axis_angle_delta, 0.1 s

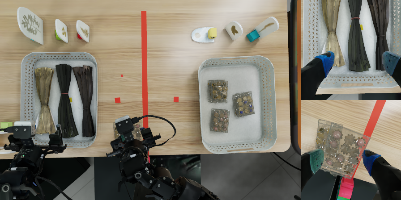R 192 38 102, 29 11 -95, 32 -95 -1, 55. L 226 295 153, 57 -2 -82, -2 -100 1, 70. Camera 302 -13 855, 0 -1 -100, -3 -100 1

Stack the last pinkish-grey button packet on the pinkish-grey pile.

right position: 0.0 -0.3 -0.1; rotation: -0.02 0.98 -0.22 0.7; gripper: 1.4
left position: 0.0 0.0 0.0; rotation: -0.39 0.90 0.20 0.1
